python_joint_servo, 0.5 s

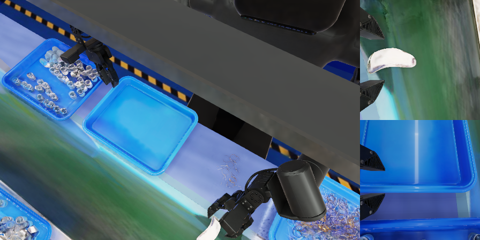R joints 56 -28 -55 -125 -23 76 55, 100 -501 57, 23 29 -93, -9 -95 -31, 40. L joints 0 15 -16 -126 44 86 32, 385 102 26, 49 -18 -86, -34 -94 0, 71. Camera 452 -5 867, -37 -19 -91, -45 89 0
right.servo_j([0.978, -0.490, -0.958, -2.190, -0.401, 1.327, 0.966])
right.gripper.move(0.040)
left.servo_j([-0.001, 0.255, -0.276, -2.195, 0.771, 1.492, 0.552])
left.gripper.move(0.071)

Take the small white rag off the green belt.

right.servo_j([0.989, -0.485, -0.956, -2.182, -0.402, 1.306, 0.964])
left.servo_j([-0.008, 0.247, -0.279, -2.173, 0.772, 1.487, 0.561])
left.gripper.move(0.065)
